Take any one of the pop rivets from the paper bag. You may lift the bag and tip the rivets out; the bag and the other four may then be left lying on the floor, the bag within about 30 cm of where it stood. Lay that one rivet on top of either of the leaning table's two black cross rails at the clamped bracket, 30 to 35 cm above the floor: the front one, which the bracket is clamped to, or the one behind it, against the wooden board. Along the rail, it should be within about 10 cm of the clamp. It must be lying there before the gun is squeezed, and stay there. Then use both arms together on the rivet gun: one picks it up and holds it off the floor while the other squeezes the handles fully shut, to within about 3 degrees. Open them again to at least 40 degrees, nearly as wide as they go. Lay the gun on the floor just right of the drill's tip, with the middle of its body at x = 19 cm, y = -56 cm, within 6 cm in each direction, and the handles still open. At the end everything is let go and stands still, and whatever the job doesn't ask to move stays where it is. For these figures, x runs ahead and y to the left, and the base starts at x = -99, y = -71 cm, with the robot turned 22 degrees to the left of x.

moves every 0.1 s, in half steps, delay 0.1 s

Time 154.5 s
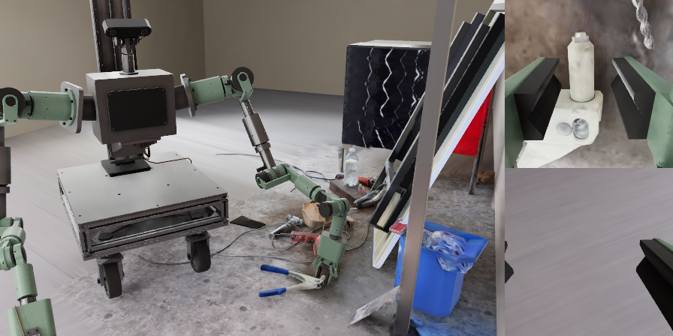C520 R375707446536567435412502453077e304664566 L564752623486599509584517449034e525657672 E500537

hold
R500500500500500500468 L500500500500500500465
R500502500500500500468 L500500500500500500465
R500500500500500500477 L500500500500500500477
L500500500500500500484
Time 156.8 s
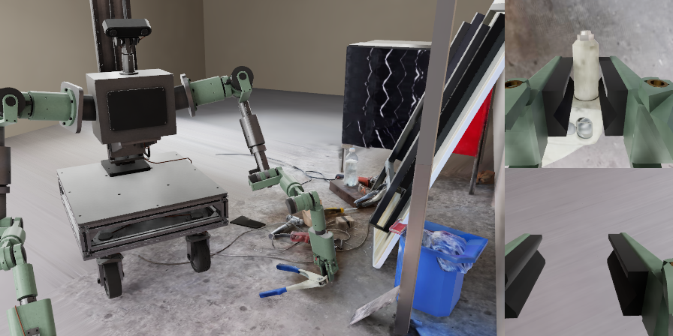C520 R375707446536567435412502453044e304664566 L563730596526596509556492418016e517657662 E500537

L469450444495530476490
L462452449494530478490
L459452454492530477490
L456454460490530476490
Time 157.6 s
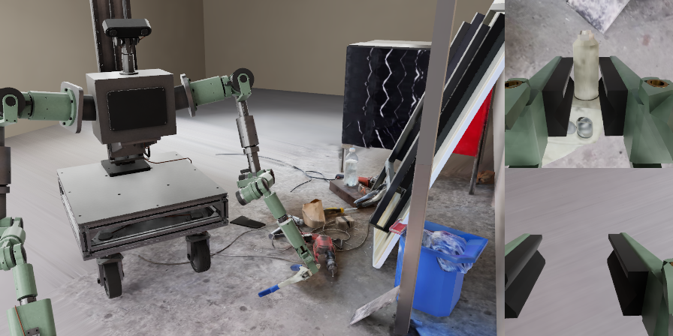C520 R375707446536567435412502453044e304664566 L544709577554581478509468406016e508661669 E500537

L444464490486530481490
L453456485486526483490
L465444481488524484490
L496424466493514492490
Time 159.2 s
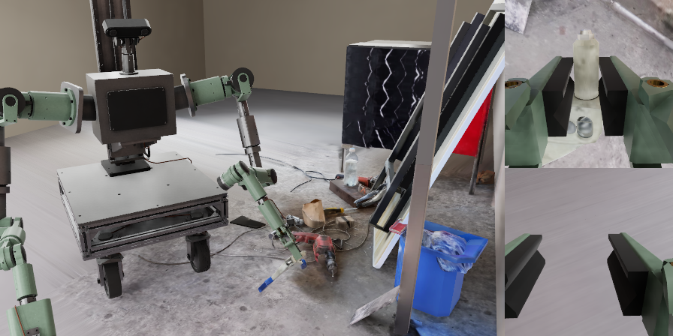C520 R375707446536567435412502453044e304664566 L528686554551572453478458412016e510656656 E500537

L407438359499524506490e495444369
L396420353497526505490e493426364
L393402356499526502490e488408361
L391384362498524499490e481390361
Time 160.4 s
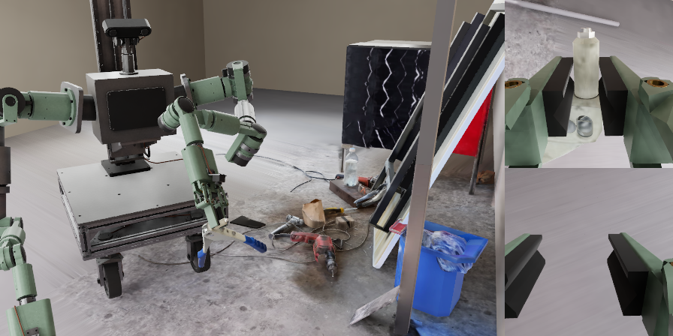C520 R375707446536567435412502453044e304664566 L472619490530571436445458428016e496593594 E500537

L480456491e487460491
L493482496e497488498
hold
hold
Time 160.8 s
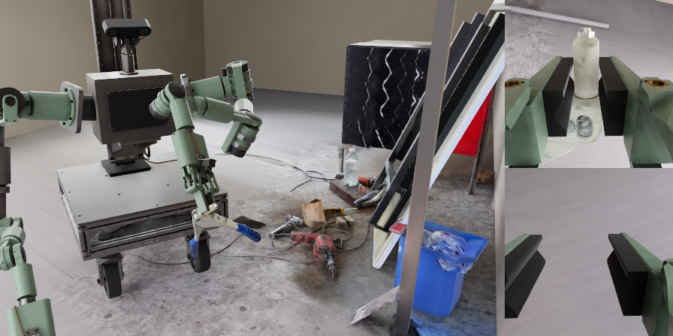C520 R375707446536567435412502453044e304664566 L469613488529571436445458428016e493586592 E500537

hold
hold
hold
R505500503e501500498
R520500509502496496500e502500496
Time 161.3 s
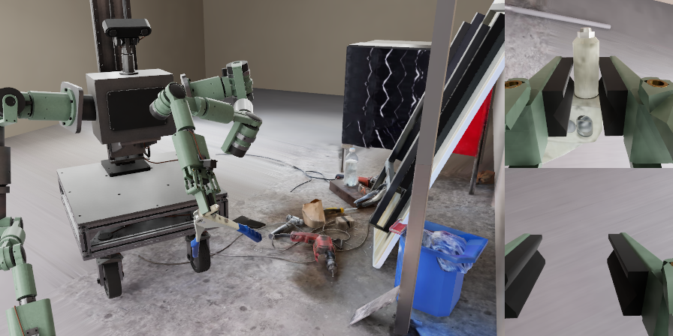C520 R375707446536567435412502453044e304664566 L470613488530571436445458428016e493586592 E500537

R540498515507490492500e503498490
R557496525509486489500e504496484
R575490534509482487500e505496482
R586484543513478484500e508494477
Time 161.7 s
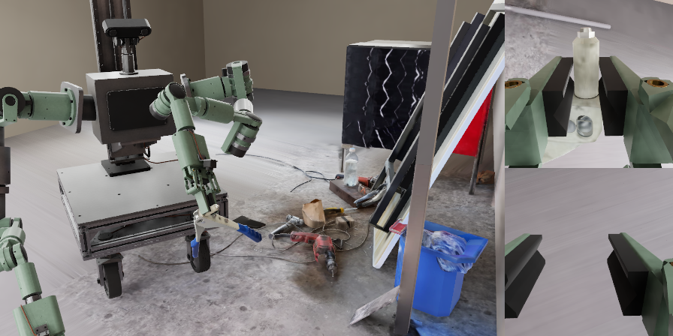C520 R387706452547568443417511445044e304664563 L470613488530571436445458428016e493586592 E500537

R595474551513474480500e509494475
R601466558514472478500e507492474
R601458565515470476500e509492471
R600446571514468475500e508490470
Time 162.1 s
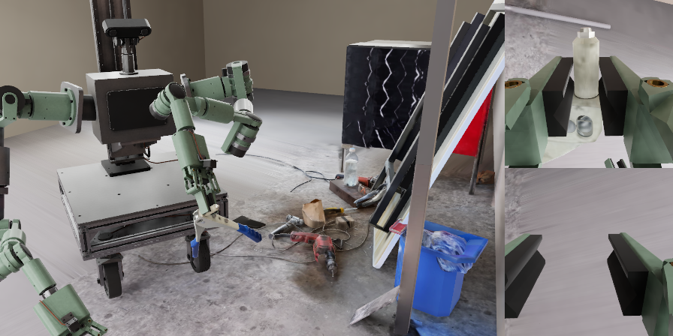C520 R408699464568564463434530431044e306662557 L470613488530571436445458428016e493586592 E500537

R596434574513468473500e508490468
R589424574514468471500e511488467
R577416575514468471500e511488467
R568408572510468469500e509486466
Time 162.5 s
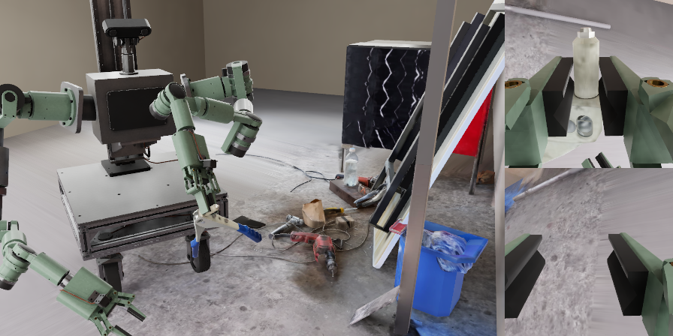C520 R428684481586549488461549422044e308660551 L470613488530571436445458428016e493586592 E500537

R557402566510470469500e508486468
R545400559509472471500e510486469
R533400552508474470500e509486471
R523404545507478472500e507486474
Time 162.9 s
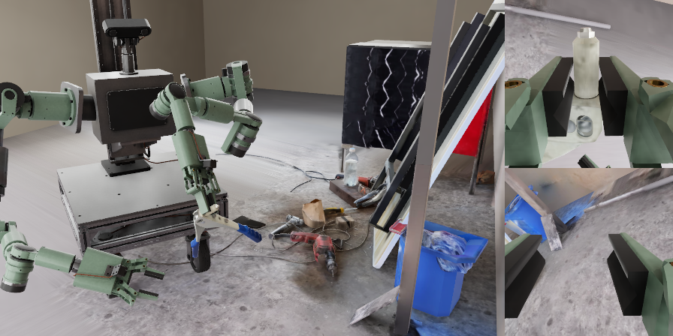C520 R438662494595528511492560420044e310657544 L470613488530571436445458428016e493586592 E500537

R516408536506480473500e506488476
R509418530505482475500e505488478
R504430523504486480500e504490484
R500442516504490484500e502492488
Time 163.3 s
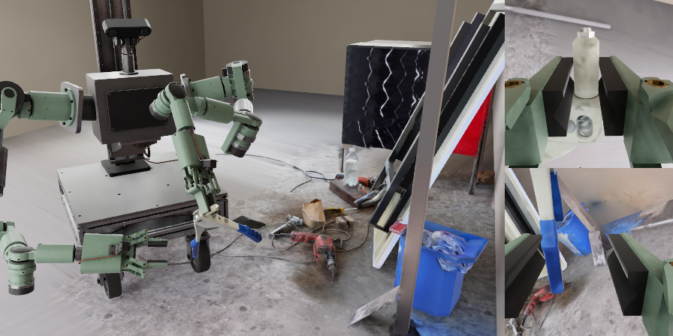C520 R440644501596510525513562423044e312654539 L470613488530571436445458428016e493586592 E500537

R499458511502494488500e500496491
R498478504502496492500e500498496
R500492500e501498498
hold
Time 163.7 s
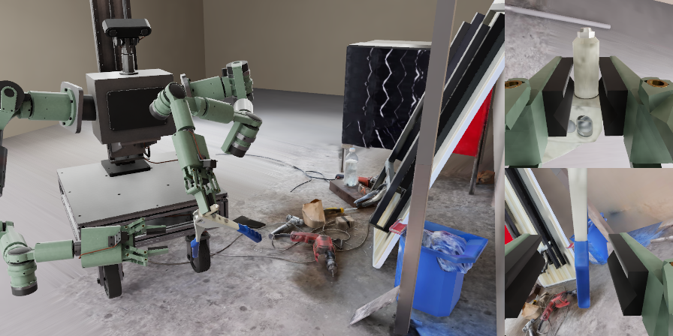C520 R440639502596503528520562424044e312653538 L470613488530571436445458428016e493586592 E500537

hold
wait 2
R536502509499502502500e520500504
R603504525495506504500e562498512
R613502530494506503500e570496514
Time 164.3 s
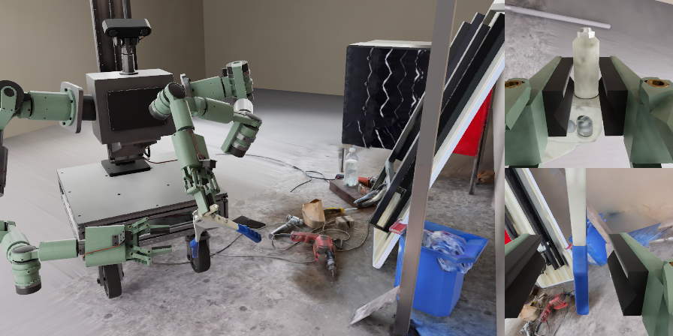C520 R449639504597505525517561423044e316653538 L469613488529571436444458428016e493586592 E500537

R557498520e535498508
R511498504
hold
hold
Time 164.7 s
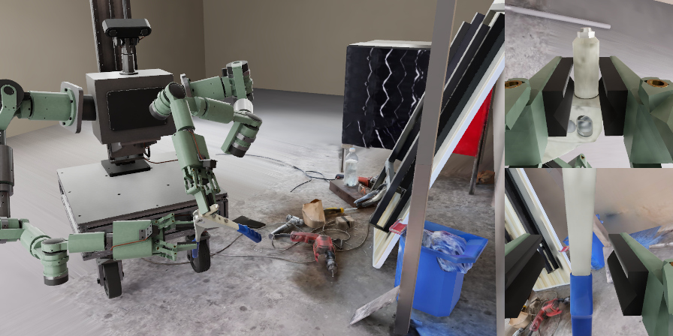C520 R458639507597506525517560422044e323652539 L470613488530571436445458428016e493586592 E500537

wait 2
R500500500500500500495
R500500500500500500495
R500500500500500500490
R500500500500500500490
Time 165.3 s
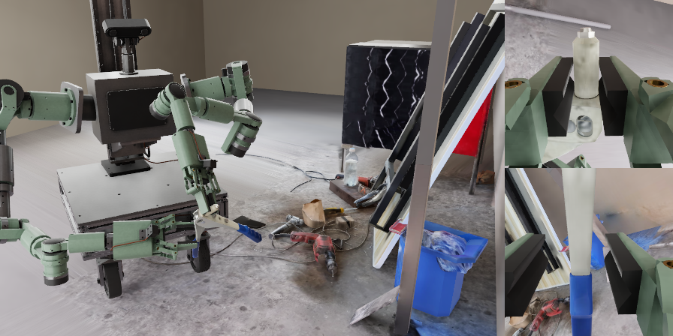C520 R458639507597506525517560422037e323652539 L470613488530571436445458428016e493586592 E500537

R500500500500500500490
R500500500500500500490
R500500500500500500490
R500500500500500500490
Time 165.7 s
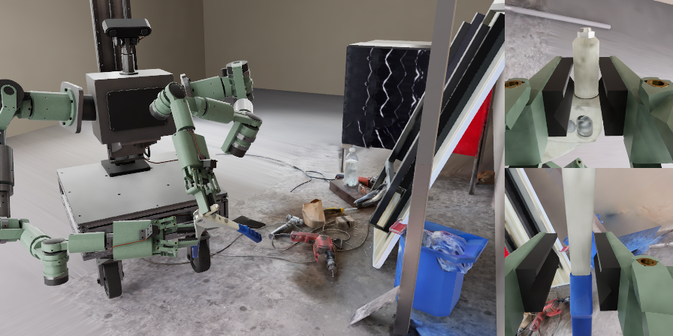C520 R458639507597506525516560422020e323652539 L470613488530571436445458428016e493586592 E500537

R500500500500500500490
R500500500500500500492
R500500500500500500495
R500500500500500500495
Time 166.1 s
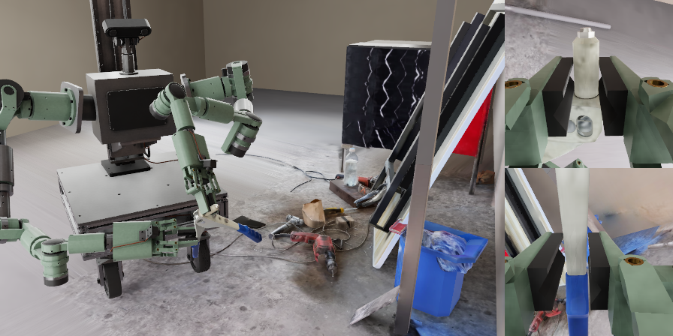C520 R458639507597506525516560422017e323652539 L470613488530571436445458428016e493586592 E500537

R500500500500500500505
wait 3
R506500501502504496500 L504502502497494510490
R511500504503508490500 L506504506496486520490
R509502505502506492500 L504506505498490512490
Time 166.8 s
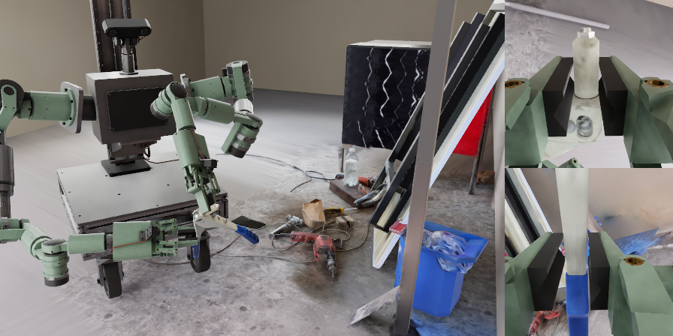C520 R459639507597503522516560422017e323653541 L470613489528572436452453426016e494587592 E500537

R508502502501506494500 L504504502499492511490
R511500501502508492500 L505504503496488516490e522492501
R510500503502506492500 L504506505496488516490e524490502
R508500502502504492500 L504504505498490512490
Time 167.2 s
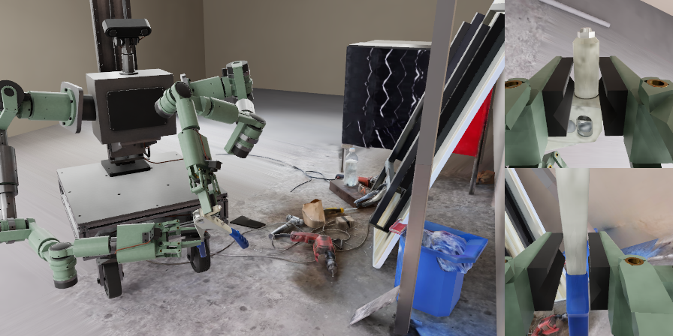C520 R460640508598498518515560422017e325656547 L470614490526573436463446424016e496587593 E500537

R509498500502506492500 L503504504498492512490
R508498502502506492500 L505504503498492512490
R506500501503504495500 L503504504499492511490
R506500501503504495500 L503504504499492511490e515494502
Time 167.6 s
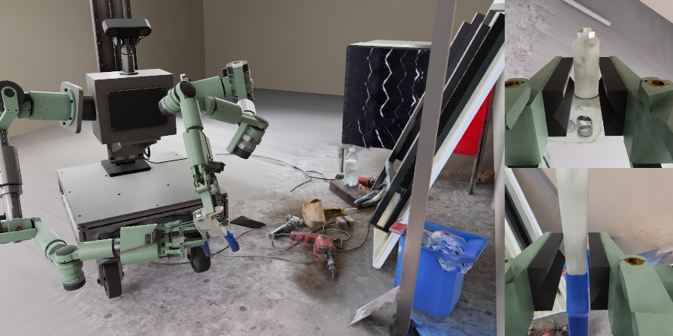C520 R462640508599492514516560422017e327657552 L471615490523574437473442423016e499588593 E500537

R508498502501504494500 L503504504498492512490e520494502
R508498502501504494500 L503504504499492511490
R507500499501506494500 L503506504499492511490
R504500500 L501504503498494508490
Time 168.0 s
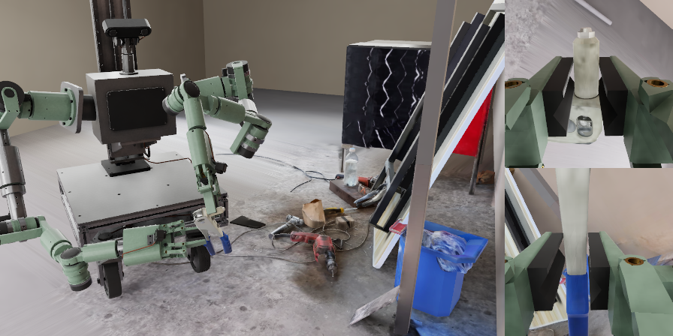C520 R464639508599488510516560422017e328658556 L472615491521574437482439423016e501588594 E500537

R504500500500502496500 L501504503498494508490
R507498499501504494500 L501504503499492511490e514496503
R508498502501506494500 L503506504499492511490e517496502
R506498501501506494500 L504504505498490512490
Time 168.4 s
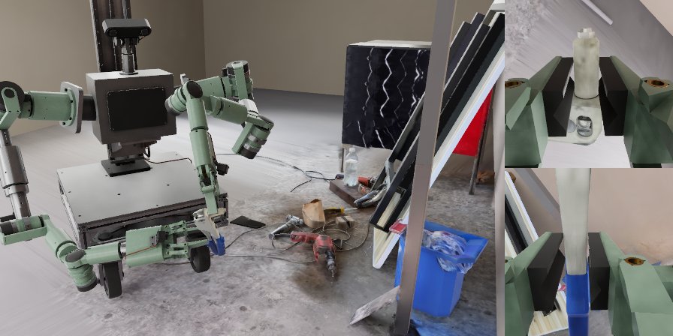C520 R465639509598484508516560422017e330659559 L472616491520575437491437423016e503588594 E500537

R504500500 L501504503498494508490
hold
hold
hold
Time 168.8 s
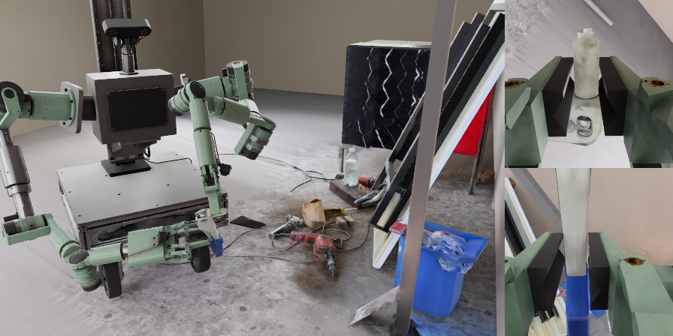C520 R465640509598483506515560422017e331659560 L473616492519575436494436423016e504589594 E500537

hold
R494500499499496506500 L497498496503508490490
R487502499499490511500 L495494493504516480490
R490502497498494508500 L496494495504512484490
R490502497498494508500 L497496496503512486490
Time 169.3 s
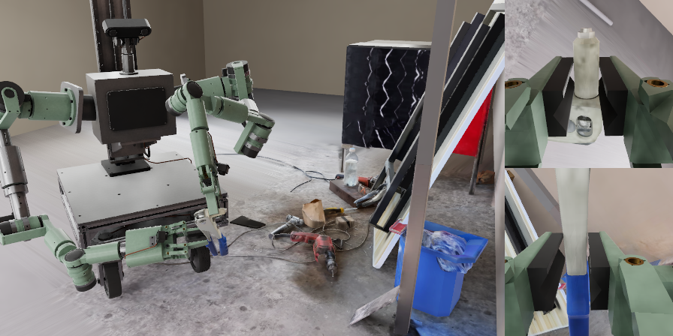C520 R464640508599487510516561422017e329658556 L472616491521575437485439422016e503586594 E500537

R488502498497492510500 L496492495503516481490
R490500497497494510500 L496494495503514481490
R490502497498494508500 L497494496503512481490e499474497
R489502499498494508500 L497496496502512483490e501474498
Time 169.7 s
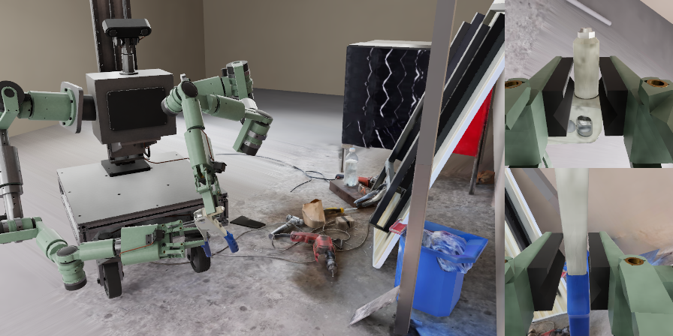C520 R462640508599494515516561422017e326657551 L471615490524573437470444423016e501583593 E500537

R492500498498494508500 L498494495503512486490
R492500498499496506500 L497496496503510486490
R492500498497496505500 L496496498502510488490
R494502499499494506500 L497496496502510488490
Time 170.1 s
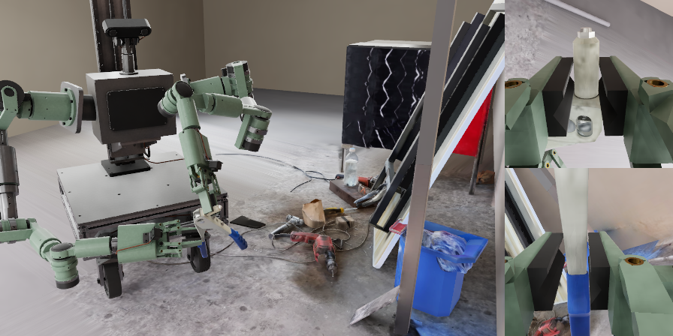C520 R460640507598499519515561422017e324655546 L470614489526572436460448425016e500580592 E500537

R493500496499496506500 L497496496503512486490
R492500498499496506500 L497496496503510486490
R494502499499496506500 L499496497502508488490
R495500497499496506500 L496496498502510488490e503480499
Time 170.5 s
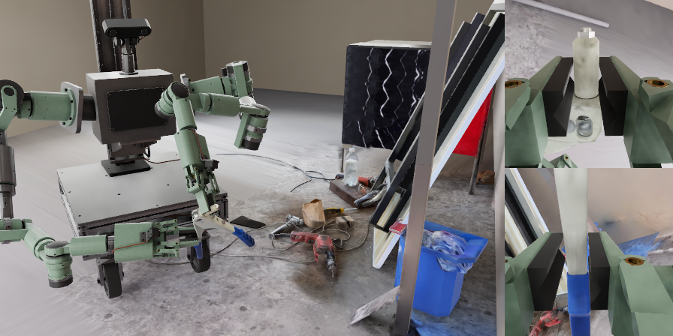C520 R459639507598503522515560422017e323654542 L469613489528571435451453427016e499578592 E500537

R492500498499496506500 L496496498502510488490e503478499
R492500498499496506500 L499494497503510486490
R492500498499494506500 L497496496503512486490
R494500499500496504500 L497498496504510489490
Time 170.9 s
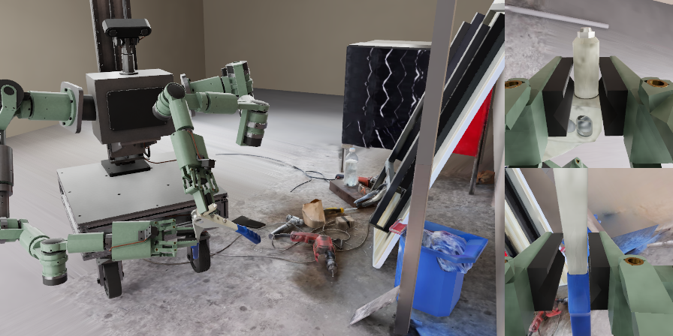C520 R457639506596508525515561422017e322652539 L468613488529570435442459430016e499575592 E500537

R498500499499498502522 L500498500502506492490
R500500500499500502522 L500498500
R498500499500500500517
hold
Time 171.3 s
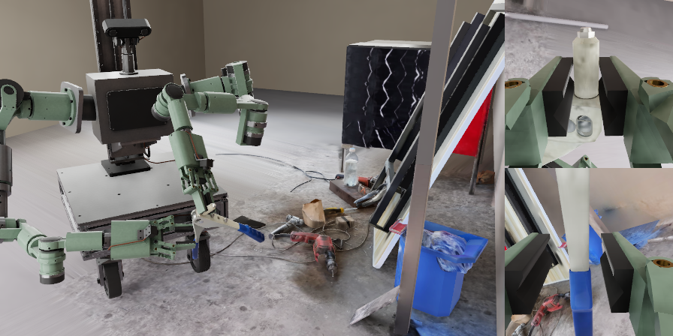C520 R457639507596509526516561422037e322651537 L468613488530570435440461431016e498575592 E500537

hold
hold
hold
hold
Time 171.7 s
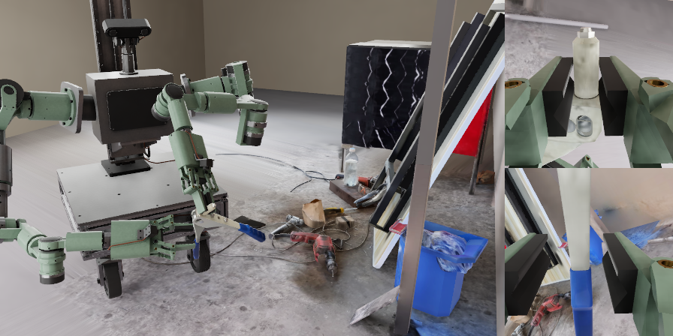C520 R457639507596509526516561422037e321651537 L468612488530569435439461431016e498575592 E500537

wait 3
R467498489e475502495
R402492471e428508490
R388492470e420506492
R444500485e458504497
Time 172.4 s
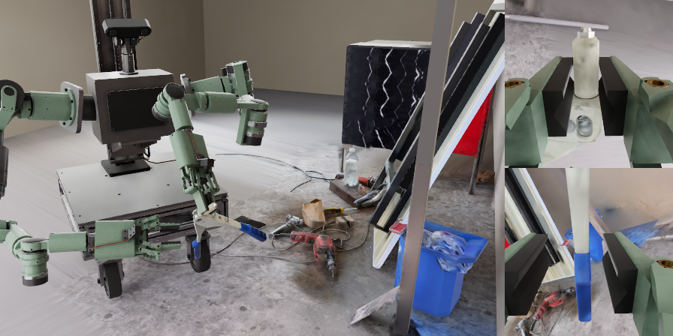C520 R442637501596509526516560422037e314652536 L469612488530569435439461431016e498575592 E500537

R489502499
hold
hold
hold
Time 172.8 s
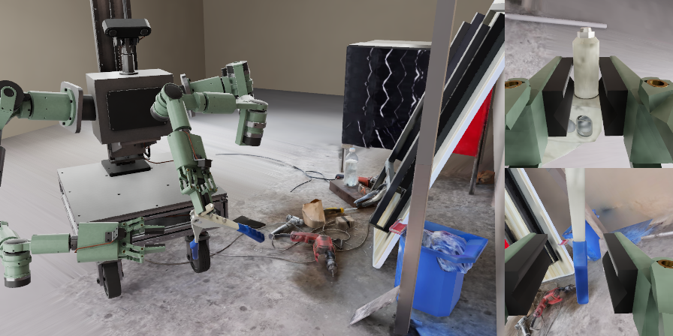C520 R439638501596509525515561422037e309652536 L467612487530569434438461431016e498576591 E500537

L504508502e504506502
L509528505502500501490e510524503
L517554511e517548507
L523580520503498504490e525572513
L532604529504496505490e531594522
